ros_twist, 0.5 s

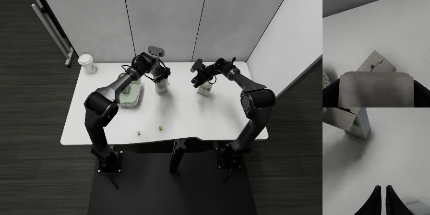R 395 -151 161, 34 46 -82, 79 -61 -1, 5. L 398 41 241, 48 -24 -84, -40 -91 3, 74. Camera -197 49 934, 48 -1 -88, -3 -100 -1

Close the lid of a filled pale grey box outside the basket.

right_twist: {linear: {x: -0.016, y: 0.106, z: -0.004}, angular: {x: 0.00, y: 0.01, z: -0.29}}
right_gripper: {position: 0.015}
left_twist: {linear: {x: -0.006, y: 0.112, z: 0.000}, angular: {x: 0.04, y: 0.03, z: 0.12}}
left_gripper: {position: 0.071}
